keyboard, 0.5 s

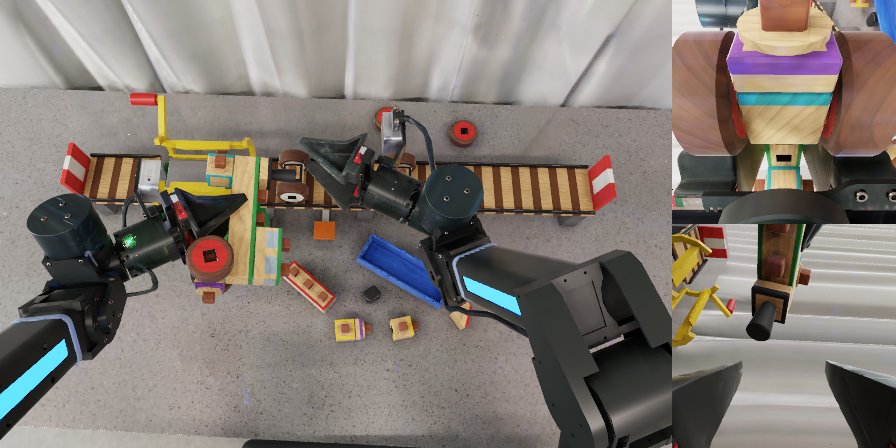R -38 565 289, -89 -1 46, -2 -100 -5, 66. L -127 570 222, 85 19 50, -18 98 -7, 31. Camera 845, -1 94 33, 100 1 0

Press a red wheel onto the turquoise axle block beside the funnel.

R> d36 f14 w45 i8 q4 l18 L> d15 f23 w1 i6 e13 j12 x31
